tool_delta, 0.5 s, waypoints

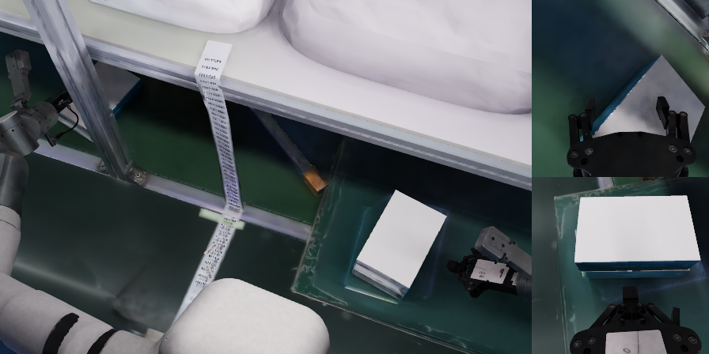R 346 1170 374, -66 63 40, 50 -3 87, 0. L -427 1243 806, 17 58 80, 88 -45 14, 70. Camera 1279, 0 90 43, 100 0 0

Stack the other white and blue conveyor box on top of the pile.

R516503507499502505500 L505505515508508495500
